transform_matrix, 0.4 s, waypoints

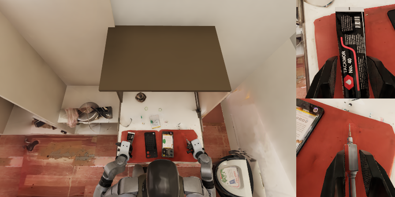R 218 -205 54, 69 27 -67, 36 -93 0, 17. L 206 172 57, 67 -14 -73, -20 -98 0, 35. Camera 56 59 1055, 43 -1 -90, -1 -100 1
right matrix: 0.623 0.364 0.692 0.218 0.245 -0.931 0.269 -0.205 0.743 0.002 -0.669 0.054; gripper: 0.017
left matrix: 0.713 -0.200 0.672 0.206 -0.145 -0.980 -0.138 0.172 0.686 0.002 -0.728 0.057; gripper: 0.035

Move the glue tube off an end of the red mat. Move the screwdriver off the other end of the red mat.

right matrix: 0.620 0.367 0.693 0.239 0.243 -0.930 0.275 -0.204 0.746 -0.002 -0.666 0.060; gripper: 0.009
left matrix: 0.711 -0.197 0.675 0.231 -0.146 -0.980 -0.132 0.174 0.688 -0.004 -0.726 0.062; gripper: 0.026
